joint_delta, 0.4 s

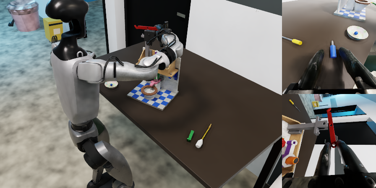R joints -80 -46 48 45 -8 -57 16, 395 -15 344, 41 91 -11, -4 14 99, 14. L joints 0 51 13 50 -22 -20 -74, 231 295 18, 62 -60 -51, -66 -75 8, 38. Camera -293 -829 783, 47 65 -60, 81 -58 0

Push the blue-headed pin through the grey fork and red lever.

R500500500500500500500486 L497495496502504498501501
